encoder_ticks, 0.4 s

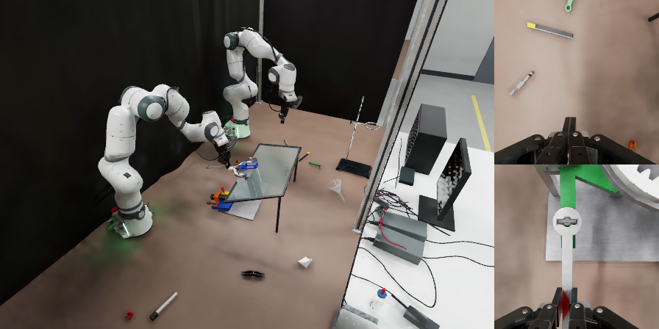R joints 76 18 -3 -125 -27 147 85, 201 23 114, 28 5 -96, 16 -99 -1, 12. L joints -35 -24 14 -143 7 117 -27, 381 401 281, -5 1 -100, 4 -100 -2, 1. Camera 954 -1103 1122, -39 70 -60, 88 48 0
2917,2251,2017,621,1740,3723,3018,12,1650,1778,2207,422,2122,3375,1736,1

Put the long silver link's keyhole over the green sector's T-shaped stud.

2916,2266,2017,633,1741,3720,3020,0,1650,1778,2207,422,2122,3375,1736,0
